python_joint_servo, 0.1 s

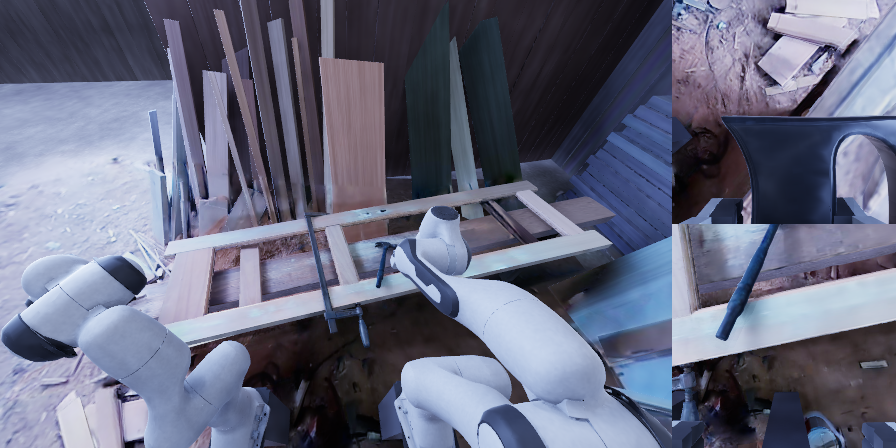R joints 0 -39 -1 -158 0 120 45, 334 -308 315, 2 1 -100, -1 -100 -1, 77. L joints 55 27 1 -112 1 137 -40, 341 811 132, -3 -3 -100, 64 77 -4, 39. Camera -126 -14 1059, 68 -2 -74, -4 -100 -1
right.servo_j([0.002, -0.677, -0.018, -2.752, 0.000, 2.096, 0.785])
right.gripper.move(0.077)
left.servo_j([0.966, 0.471, 0.013, -1.955, 0.010, 2.385, -0.692])
left.gripper.move(0.039)

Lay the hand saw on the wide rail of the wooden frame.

right.gripper.move(0.078)
left.servo_j([0.963, 0.449, 0.006, -1.985, 0.018, 2.392, -0.675])
left.gripper.move(0.000)
